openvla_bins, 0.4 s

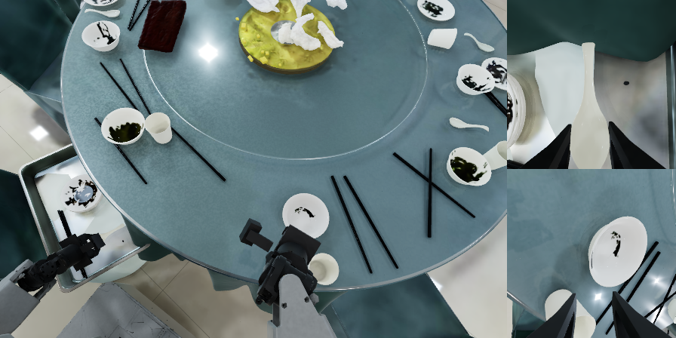R 88 159 617, 19 -4 98, 47 -87 -13, 32. L -512 234 938, 20 -18 96, 48 88 6, 33. Camera 737, 5 -40 -91

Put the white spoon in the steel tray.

130 129 134 128 129 130 96 126 138 152 128 128 128 0
